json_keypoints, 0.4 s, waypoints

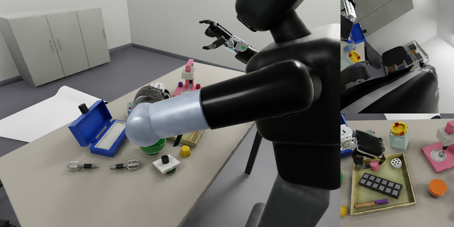R 405 -252 284, 49 86 11, 37 -32 87, 98, tips 3 -18 144, -8 95 134, -10 40 76, -28 43 76, -45 48 72. L 382 68 25, -1 0 -100, 32 -95 0, 32, tips -21 16 140, -11 64 127, 0 49 79, 16 48 69, 34 54 70. Camera -32 591 496, 49 -67 -56, -81 -59 0
{"right": {"points": [346.0, -355.8, 270.1, 383.3, -233.1, 232.2, 426.9, -271.3, 334.9], "thumb": [3.4, -18.2, 143.8], "index": [-8.1, 95.4, 134.2], "middle": [-10.3, 40.2, 75.7], "ring": [-27.9, 43.4, 75.8], "little": [-45.3, 47.7, 72.2]}, "left": {"points": [383.2, 68.9, 145.3, 390.1, 43.8, 25.4, 373.4, 93.0, 25.3], "thumb": [-20.6, 16.4, 140.4], "index": [-10.6, 64.3, 127.2], "middle": [0.3, 49.0, 79.2], "ring": [16.2, 48.0, 68.9], "little": [34.3, 54.5, 69.6]}}

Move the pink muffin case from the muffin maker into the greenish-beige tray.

{"left": {"points": [382.0, 68.8, 138.1, 383.6, 58.9, 18.1, 377.2, 77.8, 18.1]}}
